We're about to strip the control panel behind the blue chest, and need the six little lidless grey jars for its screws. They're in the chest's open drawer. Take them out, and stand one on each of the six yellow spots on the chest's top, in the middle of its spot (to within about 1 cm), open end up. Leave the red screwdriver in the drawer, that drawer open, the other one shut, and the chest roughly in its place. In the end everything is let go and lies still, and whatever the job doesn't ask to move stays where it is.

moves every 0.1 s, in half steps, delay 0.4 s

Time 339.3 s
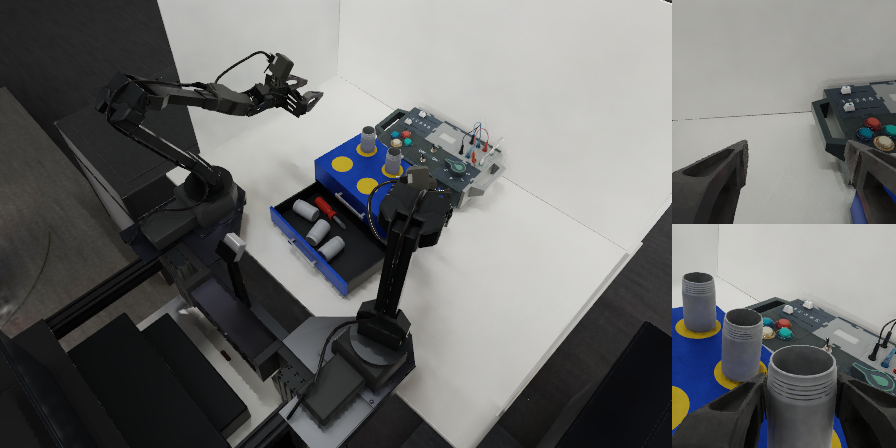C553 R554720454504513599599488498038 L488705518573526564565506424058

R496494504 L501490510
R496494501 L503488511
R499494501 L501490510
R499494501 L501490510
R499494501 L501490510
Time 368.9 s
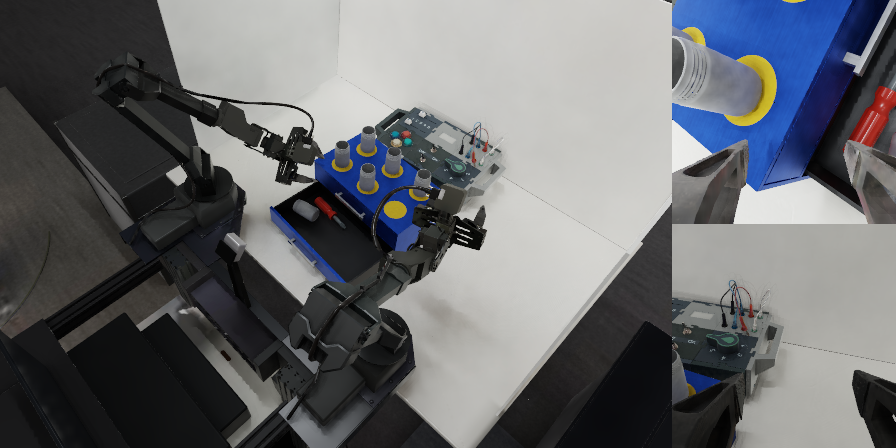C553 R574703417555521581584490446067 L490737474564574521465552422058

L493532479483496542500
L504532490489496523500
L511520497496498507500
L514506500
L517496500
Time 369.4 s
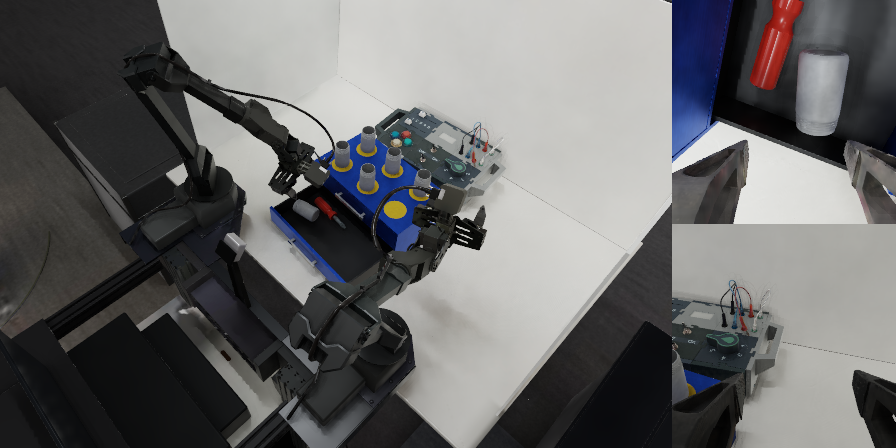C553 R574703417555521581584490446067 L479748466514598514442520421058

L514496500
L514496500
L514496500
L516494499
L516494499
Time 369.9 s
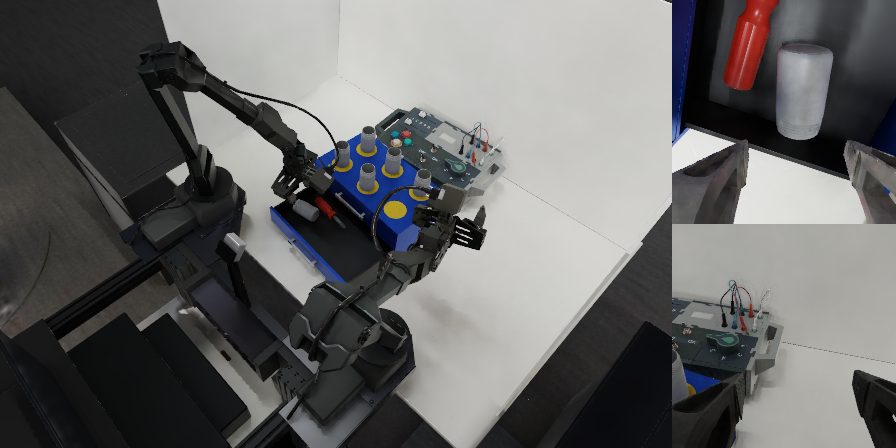C553 R574703417555521581584490446067 L478751465507599511442513419058

L514494500
L513496502
L514494500
L513496499
L514496500
L514494500
L514494500
L514496500
L514496500
L514496500
L514494500
L514494500
L514494500
L514494500
L516494502
L514494500
L514494500
L514520497
L516544496
L513564496
L506572494
L503564494
L501554496
L501536496
L501526496
L500514497500504500460
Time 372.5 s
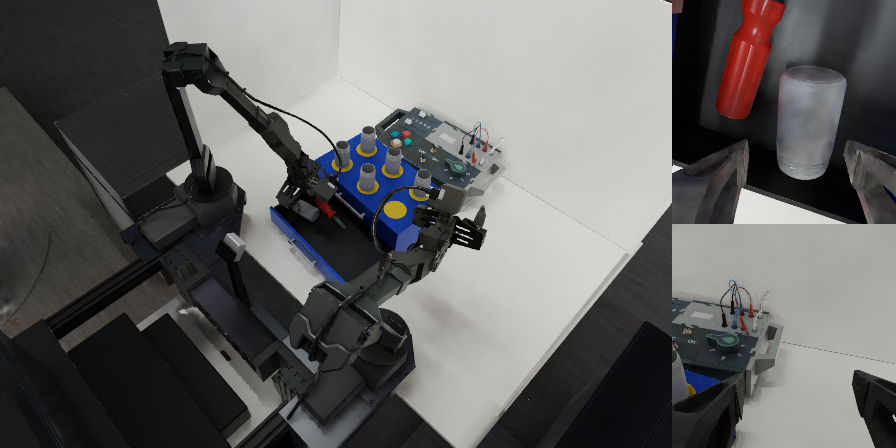C553 R574703417555521581584490446067 L481762465508599511443514419058

L499508496500502500460
L499502496500502500460
L499502496500502500463
L497502497500502500463
L497502497500502503463
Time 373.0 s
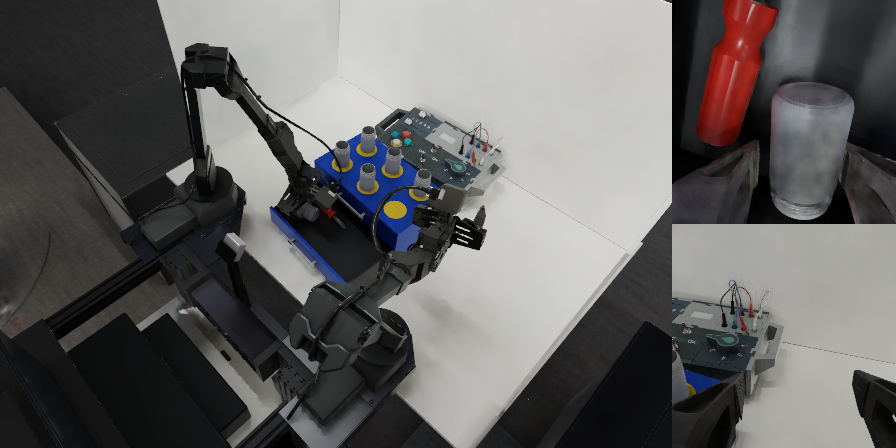C553 R574703417555521581584490446067 L481768465508599511443514419041

L500480497
L501456499
L513418499509518489490
L523394497519536476490
L533380490531556472490
L535380488540568472490
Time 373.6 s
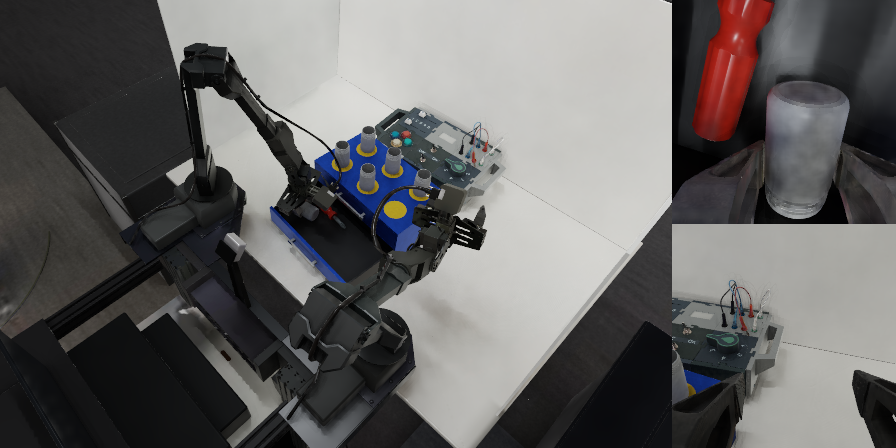C553 R574703417555521581584490446067 L480767465506599511442513419038

L551386481548572478490
L561392479552568482490
L586394471558566488490
L601398465562562489490
L613406458568556492490
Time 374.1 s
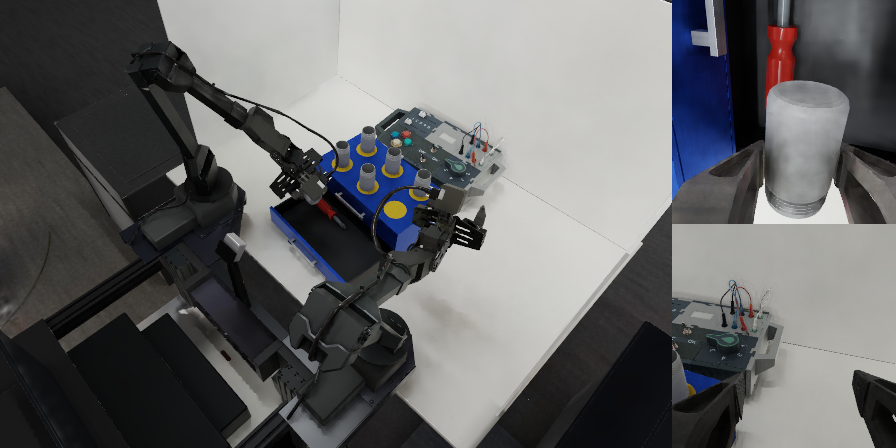C553 R574703417555521581584490446067 L485745464527593524423536447038

L625412456572550491490
L632420452576542489490
L638428449578536488490
L635436449582532487490
L631444447582528487490
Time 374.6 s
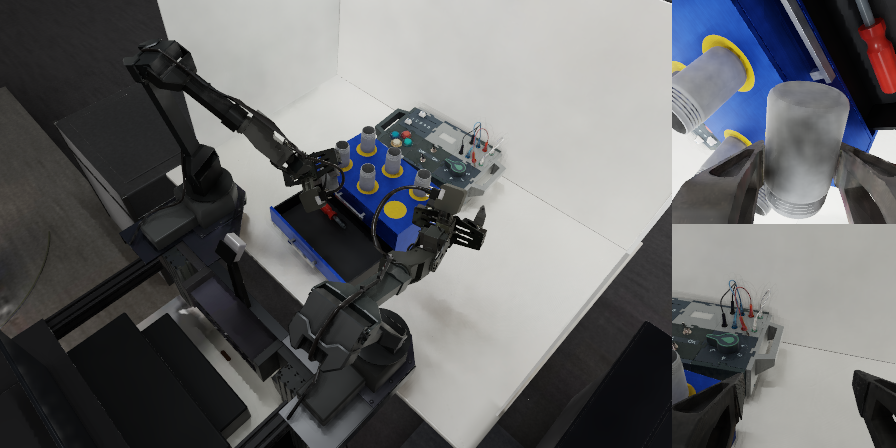C553 R574703417555521581584490446067 L502725459549575545415551508038

L615464451585526487490
L604478454584524485490
L577504464576522492490
L555518471569520496490
L531526480547514499490
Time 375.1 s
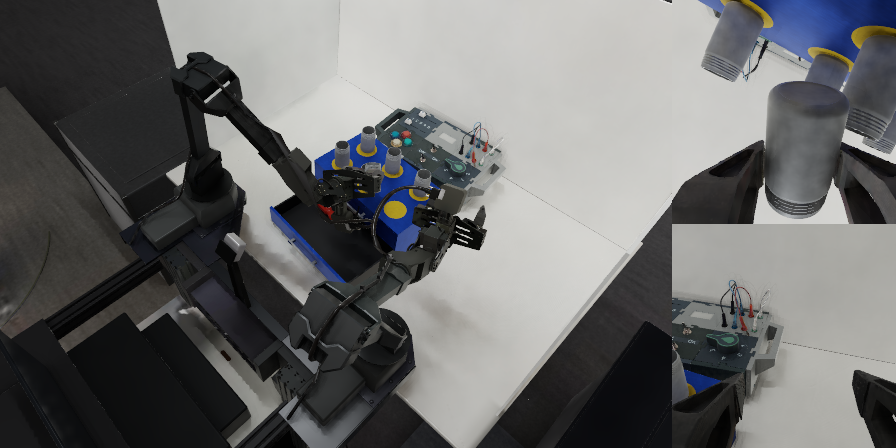C553 R574703417555521581584490446067 L529714450566537566425535556038

L517526486525508497490
L511512492510504496490
L507496496503502494490
L509486497
L507484499
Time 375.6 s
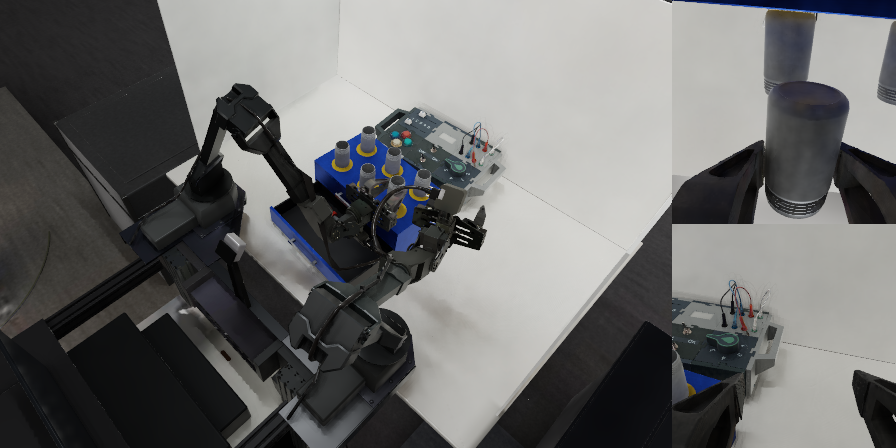C553 R574703417555521581584490446067 L542720444576503565435502576038

L507484496
L506484497
L506484497
L507482496
L506484500
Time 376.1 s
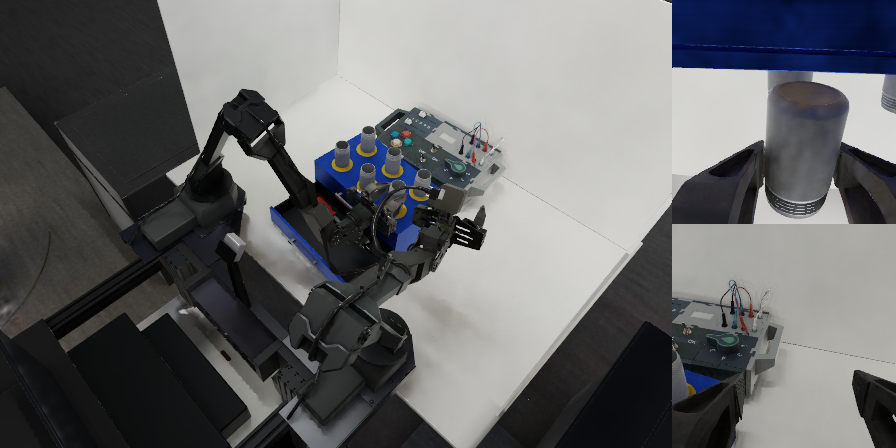C553 R574703417555521581584490446067 L542723444577502564436499577038

L506484497
L506482497
L506484497
L506484497
L506484497
L506484497
L506484497
L506484497
L506484497
L506486497
L506484497
L506486497
L506484497
L506484497
L506486497
L506484497
L507494493
L511502489499500493490
L510506490499500493490
L509504492499500493490
L506502494
L507500493
L509494494
L507492493
L506488494500500494529
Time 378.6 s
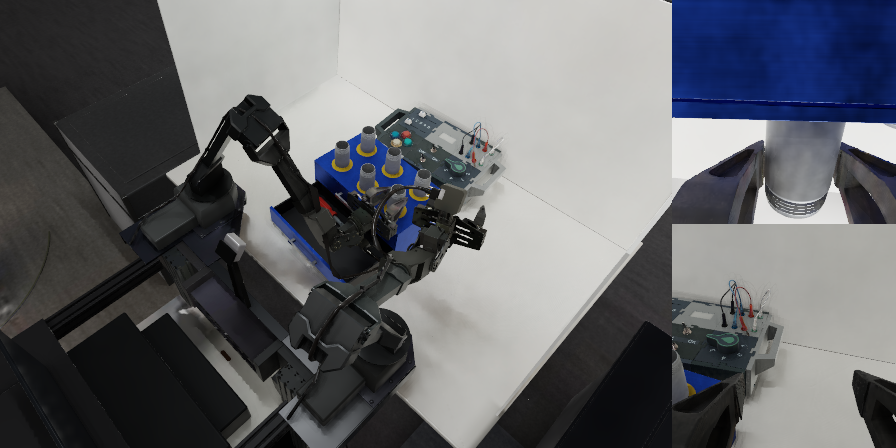C553 R574703417555521581584490446067 L543727444577501564436500577038

L506490494499500496529
L506488494499502496525
L507484493499502496507
L506486494
L506486494
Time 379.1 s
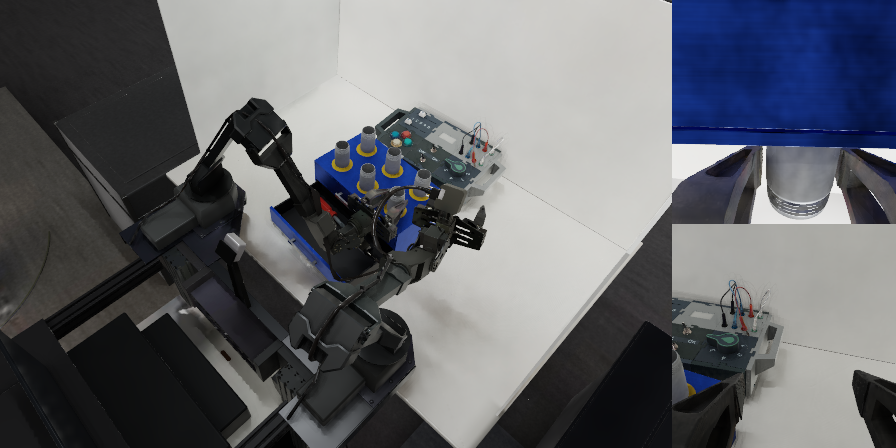C553 R574703417555521581584490446067 L543728444577501564436500577050

L506484494
L496470484499504493500
L486456480497508491500
L468432462494514489500
L452416449494518489500
L448414444494520489500
L449420452494520489500
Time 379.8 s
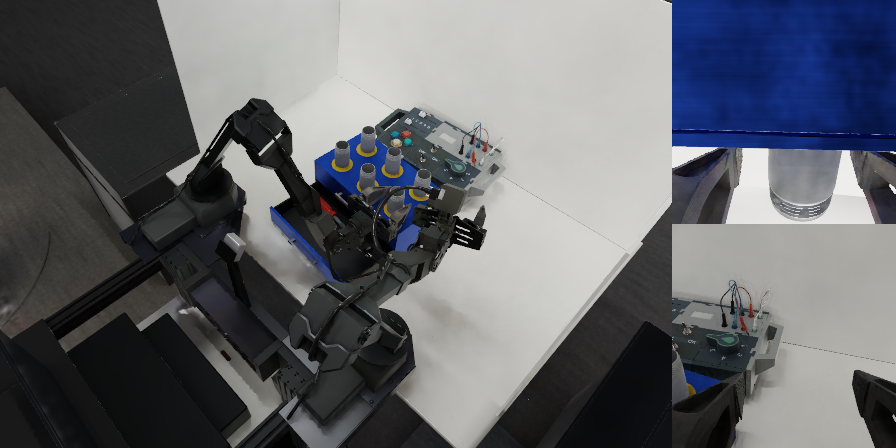C553 R574703417555521581584490446067 L542728443577501564436500577066

L461434466494516489500
L468448473494512491500
L480466483497506494500
L492476489499504496500
L496482496
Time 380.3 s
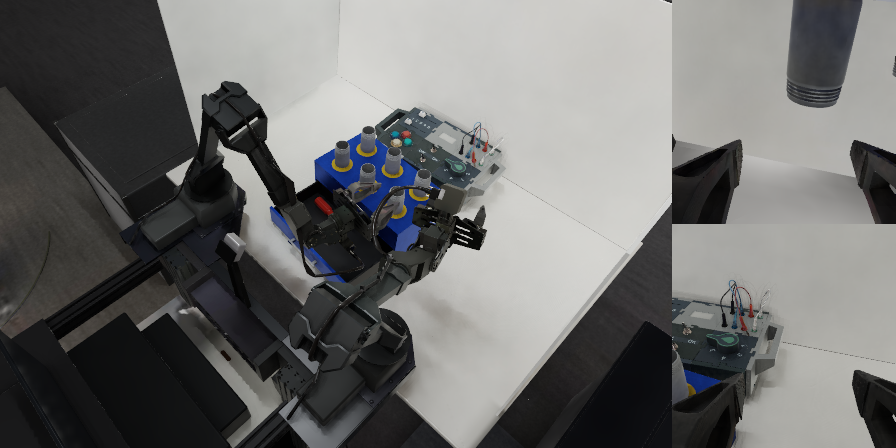C553 R574703417555521581584490446067 L533715435584499554446505584066

L497482497
L497482494
L499482496
L499484496
L497482494
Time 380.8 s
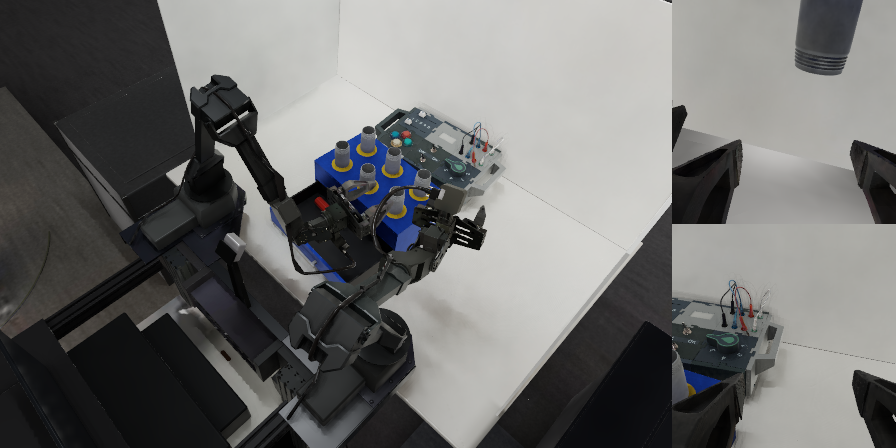C553 R574703417555521581584490446067 L530712433586499551449507586066

L499482496
L499482496
L499482493
L497484494
L499482496
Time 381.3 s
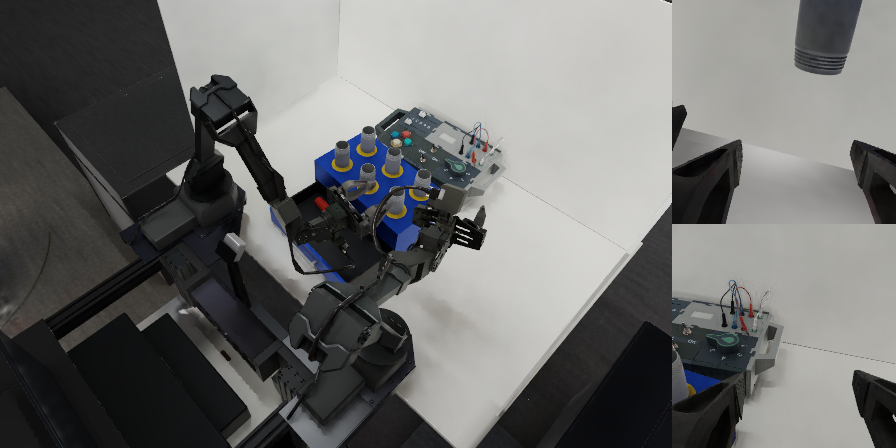C553 R574703417555521581584490446067 L530712433586499551449507586066

L497482494
L497482494
L499484496
L499482496
L497484494
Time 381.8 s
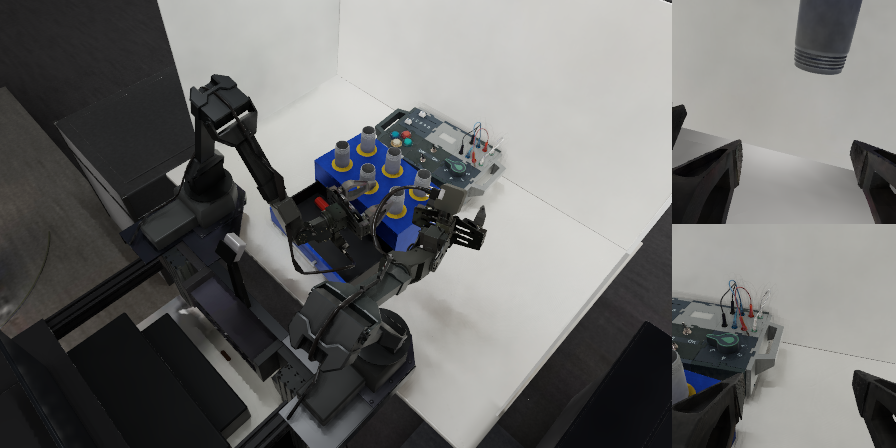C553 R574703417555521581584490446067 L530712433586499551449507586066

L499484496
L497484494
L499484496
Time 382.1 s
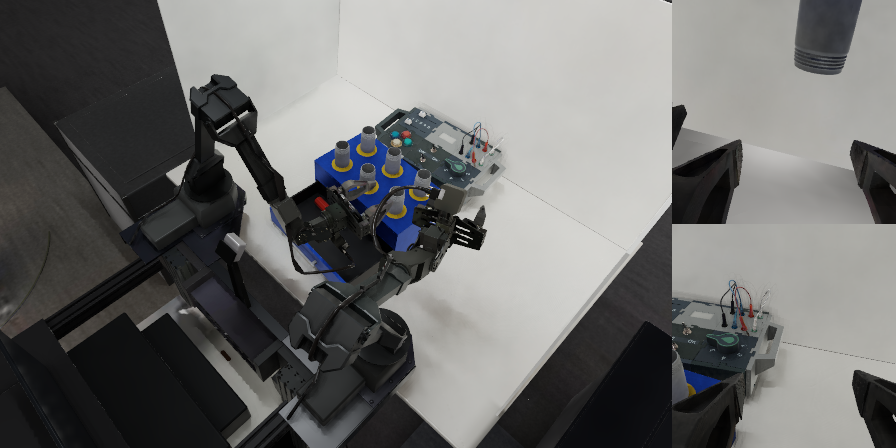C553 R574703417555521581584490446067 L530712433586499551449507586066

L499482493
L499484496
L499482493
L499484496
L497484494
L499484493
L499482496
L500484494
L500482494
L497482494
L497484494
L497484494
L499484493
L500484494
done
